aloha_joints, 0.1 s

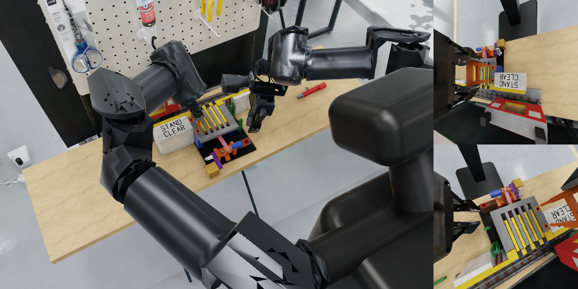R joints -68 -21 82 -76 -35 67 43, 491 -73 167, -6 25 -97, 92 -37 -15, 22. L joints -91 23 -107 -71 -139 -38 53, 558 83 261, 0 -27 -96, 100 0 0, 57. Camera -75 335 1080, 50 -26 -83, -45 -89 0
[-1.586, 0.400, -1.870, -1.247, -2.418, -0.656, 0.931, 0.53, -1.180, -0.370, 1.424, -1.321, -0.604, 1.178, 0.756, 0.21]

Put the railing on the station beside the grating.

[-1.581, 0.381, -1.882, -1.213, -2.431, -0.639, 0.944, 0.15, -1.180, -0.370, 1.424, -1.321, -0.603, 1.179, 0.756, 0.22]
